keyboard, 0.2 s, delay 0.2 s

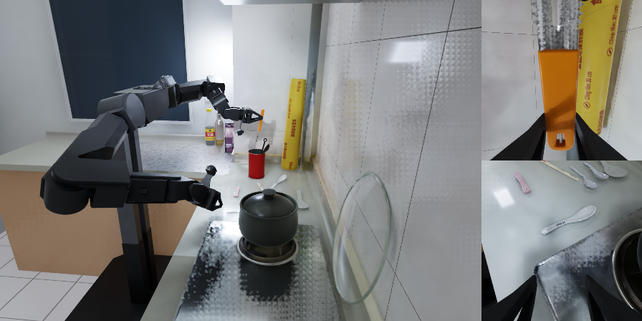R -93 497 926, 44 65 62, 82 0 -58, 49. L 96 303 1455, 98 17 11, -11 3 99, 28. Camera 614, 0 34 94, 100 0 0

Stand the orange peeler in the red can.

L> a4 f21 j1 x28
